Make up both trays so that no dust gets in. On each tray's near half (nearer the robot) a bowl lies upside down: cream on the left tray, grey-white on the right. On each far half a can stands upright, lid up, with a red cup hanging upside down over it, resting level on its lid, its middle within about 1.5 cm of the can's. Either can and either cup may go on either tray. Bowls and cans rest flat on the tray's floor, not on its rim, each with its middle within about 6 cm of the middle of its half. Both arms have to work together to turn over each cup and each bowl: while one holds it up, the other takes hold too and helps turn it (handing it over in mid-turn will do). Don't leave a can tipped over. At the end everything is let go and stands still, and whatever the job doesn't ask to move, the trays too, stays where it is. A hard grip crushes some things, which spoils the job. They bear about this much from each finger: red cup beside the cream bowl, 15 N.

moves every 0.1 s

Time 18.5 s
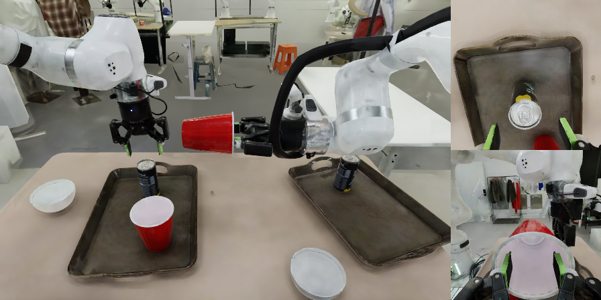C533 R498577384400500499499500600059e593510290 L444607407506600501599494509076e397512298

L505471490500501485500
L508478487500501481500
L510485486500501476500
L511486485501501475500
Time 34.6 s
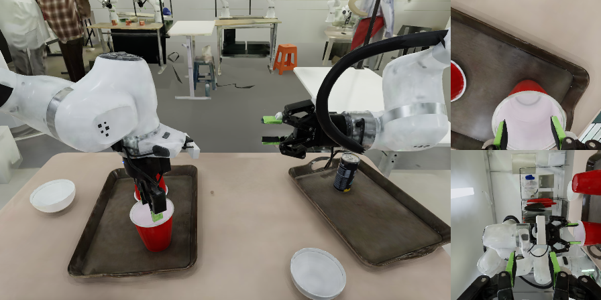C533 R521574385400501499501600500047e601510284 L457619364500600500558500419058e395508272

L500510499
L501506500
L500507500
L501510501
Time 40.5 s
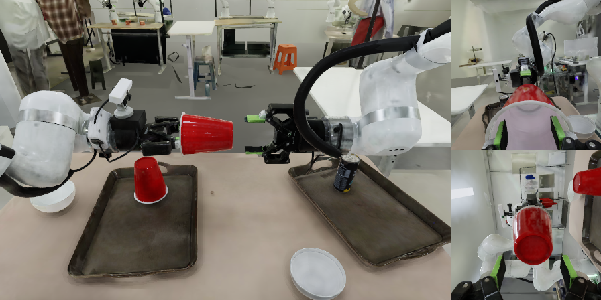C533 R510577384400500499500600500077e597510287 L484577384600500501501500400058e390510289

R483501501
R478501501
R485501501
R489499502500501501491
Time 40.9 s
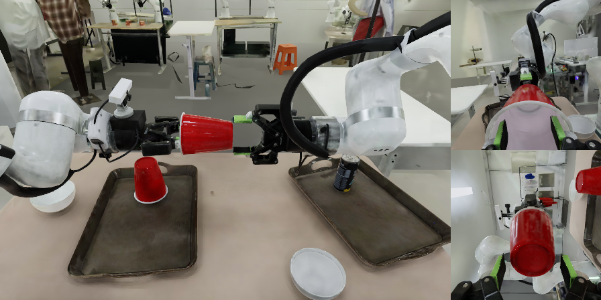C533 R503577384400500499500600500075e595510289 L484577384600500501501500400058e390510289

R490500502500501501491
R487501500500500500494
R489501501
R494499502
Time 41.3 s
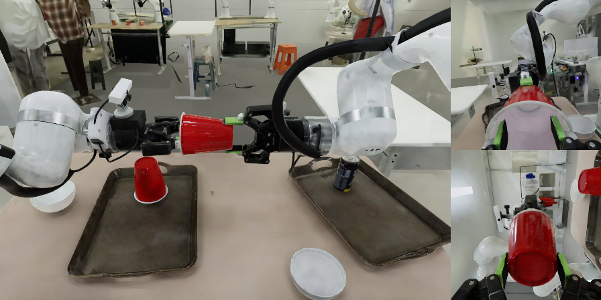C533 R499578384400500499500600500067e593510290 L484577384600500501501500400058e390510289

R493500501
R490500501
R490500501
R492500501
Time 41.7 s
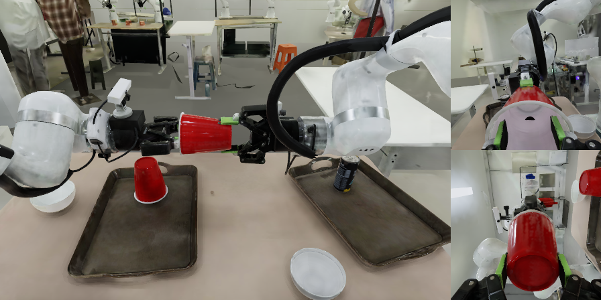C533 R496578384400500499500600500068e592510290 L483578385600500501501500400058e390510289

R494500500 L502499498
R493500500 L502499498
R493500500 L502500499
R493500500 L503500499
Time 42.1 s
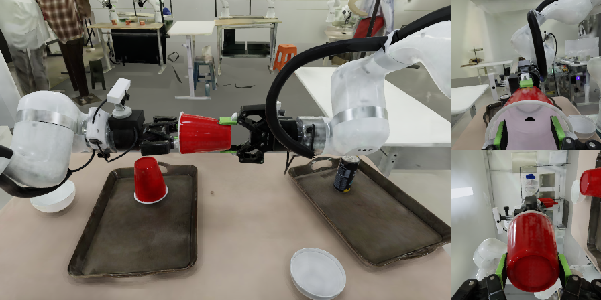C533 R496578385400500499500600500068e592510290 L483577385600500502502500400058e390510289

R494500499 L503500498
R493500499 L503500498
R493500499 L503500498
R493500499 L503500498
R493499499 L504500498
R493499499 L504500498
R493499499 L504500498
R493500499 L504500498
R500500500 L504500498
L504500498
L504500499
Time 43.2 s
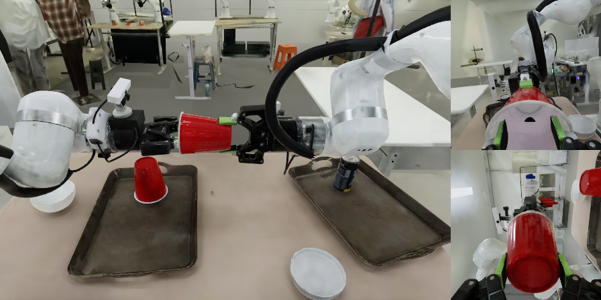C533 R496578385400500499500600500068e592510290 L483577385600500502502500400058e390510289

L502500499
L502500499
L502500499
L502500499
L502500499
L502500499
L502500499
L502500499
L502500499
L502500499500501500489
L502500499500501500489
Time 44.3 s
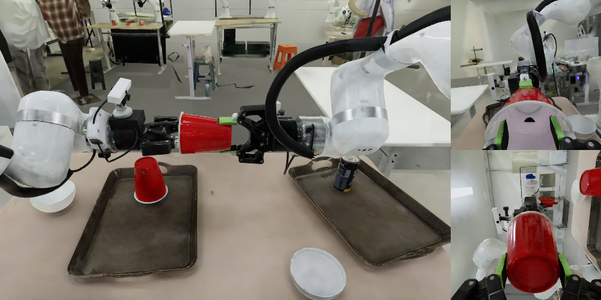C533 R495578385400500499500600500068e592510290 L484577384600500501501500400051e390510289

L501500499500501500492
L497501503
L498500501
hold
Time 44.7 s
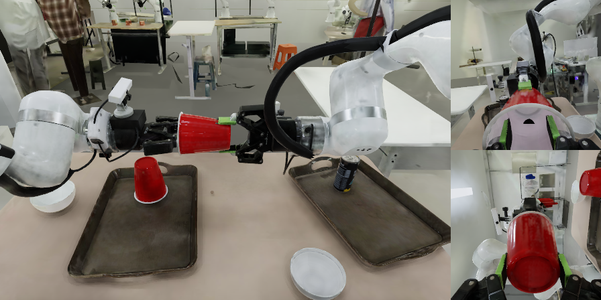C533 R495578385400500499500600500068e592510290 L484577384600500501501500400047e390510289

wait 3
R504500500 L496500500
R507500500 L492500500
R517500499500500498500 L486501499499499501500
R524500499500499496500 L482501496
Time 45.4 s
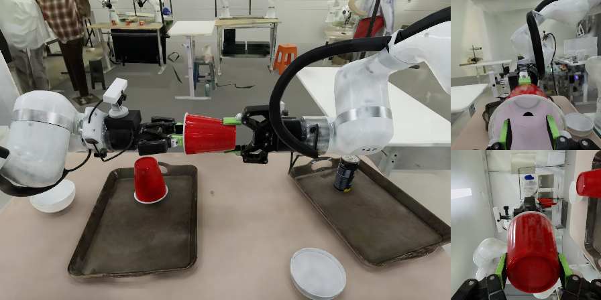C533 R500578385400502499502600500068e594510289 L480578384600501501501499400047e389509288

R536500501500500491500 L488505492496497505500
R541502502500500487500 L496510489493496509500
R546503502500500481500 L514515484491493515485
R547504503500499478500 L524518481488491517485
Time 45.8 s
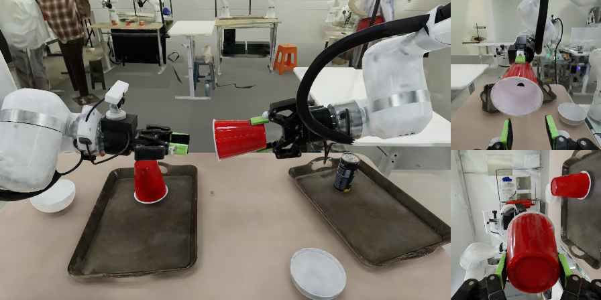C533 R518579387403523500523597500068e600509282 L481583380598517507509487401040e384508281

R547504505500499475500 L532521479487490519488
R547505505500499475500 L533521480486490519500
R548505505500500475500 L533522481486490519500
R549505505500500475500 L532521481487491520500
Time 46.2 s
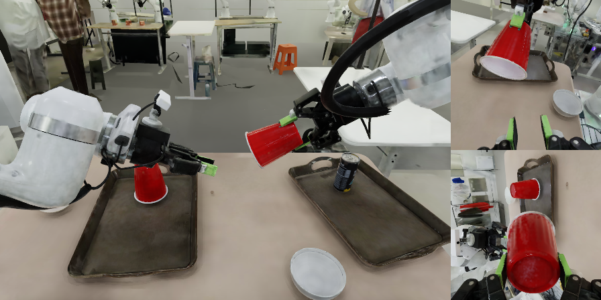C533 R538582390418557500557582500068e604509276 L495592371588546514529472408033e385508275

R549505506500500475500 L532522481486491520500
R548505506499500475500 L533522482486490520500
R549505505499500475500 L528519484488491518500
R529502503500499485500 L517512490492494512500
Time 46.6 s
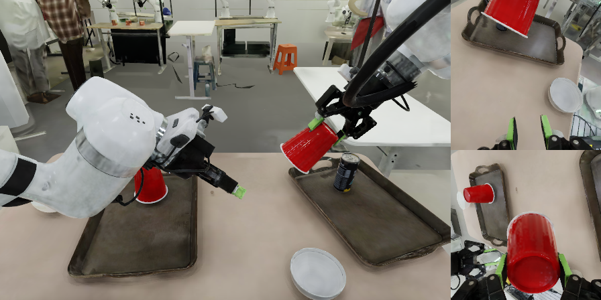C533 R558583393441581500581559500068e603509274 L508601363571569512548465419033e394508278

R528502503500499485500 L516511491492495511500
R520505502499500490500 L512509493494495509500
R531502505500501485500 L520511489493495512500
R520502502500500490500 L513508492494495508500
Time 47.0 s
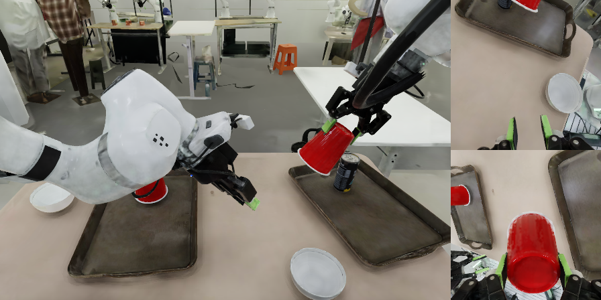C533 R568585394457590500590543500068e602509275 L514606359560580509558464427033e399509280

R530501504500500484500 L519512489492495512500
R520502502499499490500 L514509492494495508500
R531502505500500485500 L522513489492494513500
R541504506500500480500 L526518484488492517500
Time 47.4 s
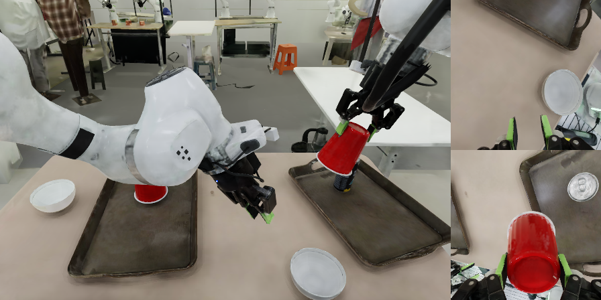C533 R580586396477597500597523501068e601509276 L521612353544590502570466437033e407511286

R543503506500501479500 L533522482487492520500
R532501504499500483500 L533521486488492517500
R523501503500500488500 L522521488491494512500
R514500502500500493500 L517518490494496509500
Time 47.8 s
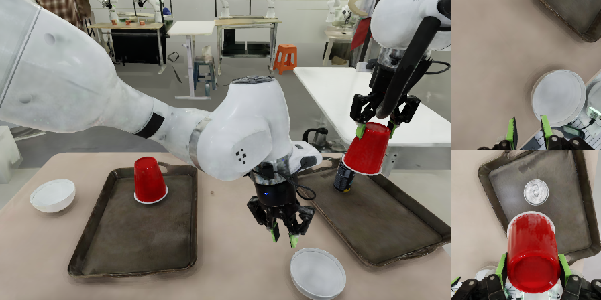C533 R592587398498600500600502501068e600509278 L533622347523597489583475450033e420518296

R507500501 L509513495497497504500
R504500500 L505510498
L501503500
hold
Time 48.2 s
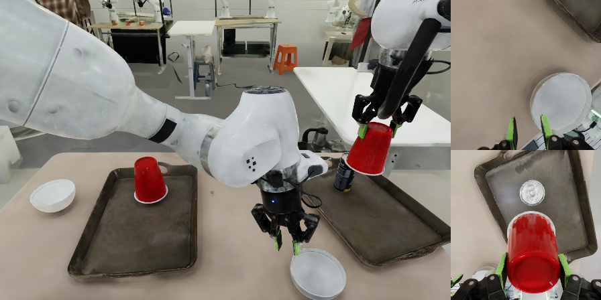C533 R593587398499600500600501500068e600509278 L534626346521597488584476452033e423520298

L502498499
L501499499
L501499499
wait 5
R500501505 L501502498
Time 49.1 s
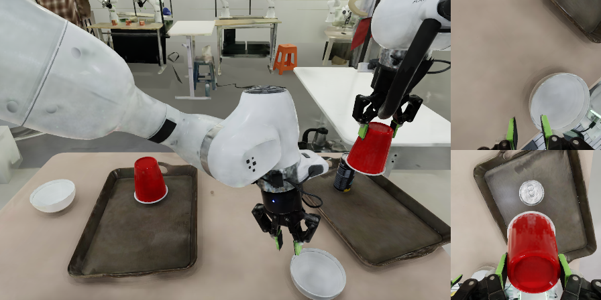C533 R594587398500600500600500501068e599509279 L534626346521597488584476452033e424520298

R500501511 L502505497
R499503523 L504512496
R498504532 L506517497
R499510537 L506518497500500501500
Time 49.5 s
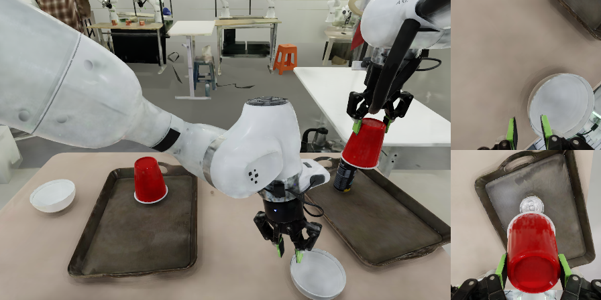C533 R593588408500600500600500501068e597510287 L536631344521597488584476452033e425521299

R499515537 L505516497
R499526528 L504510499500500501467
R498534519 L503507501500500500467
R499542508 L502502501500500500470
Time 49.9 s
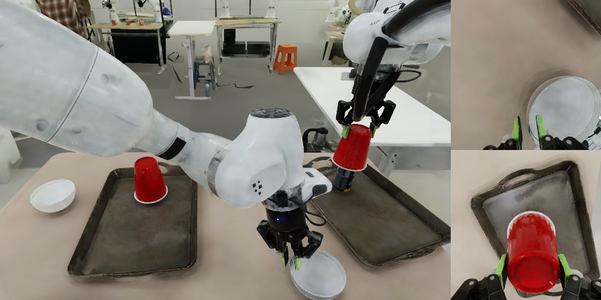C533 R593600418500600499600500501068e594513299 L537635343521597488584476452016e427523300

R500546503 L501501501500500500480
R500542501 L500501501500500500489
R499536501 L500501501500500500495
R499524501
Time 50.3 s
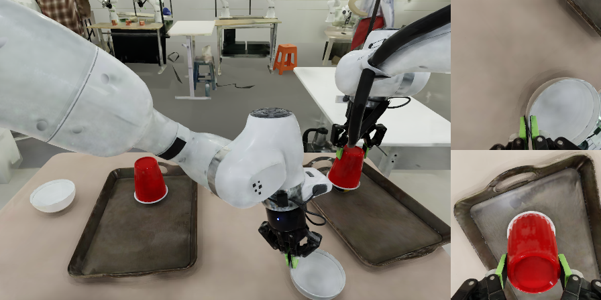C533 R593617418500600499600500501068e593514303 L537635343521597488584476452005e427523300

R499517501
R499508501
R499505501
R499502501501500500517
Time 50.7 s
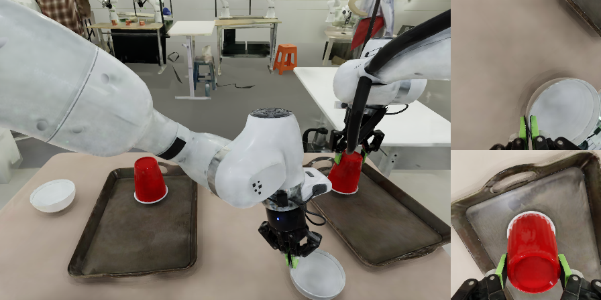C533 R593621418500600500600500501069e593515304 L537635343521597488584476452005e427523300

R499502501501500500517
R499501500500500500514
hold
hold
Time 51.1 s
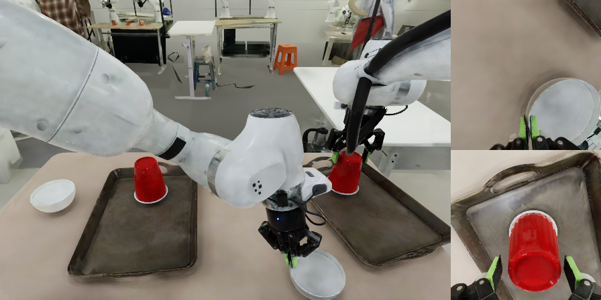C533 R593621418500600500600500501085e593515304 L537635343521597488584476452005e427523300

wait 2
R500495500 L500496500
R500490500 L500491500
R499476499 L498480502500500498496
R499467498 L495471504500499496496
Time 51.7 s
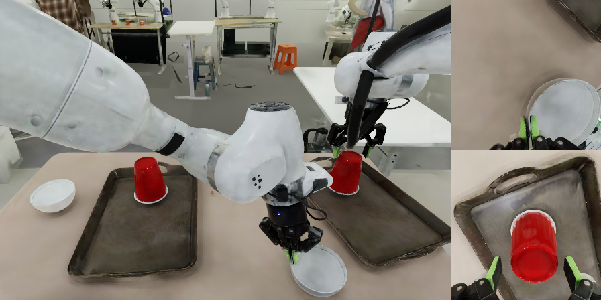C533 R593614419500600500600500501085e593514303 L537630344523597488584474452004e425521299

R492460495500500505500 L487466508499500491496
R486460492500500509500 L483466511499500487496
R474466488500500515471 L477469518500500481496
R466471485499500519471 L475472520500500477496
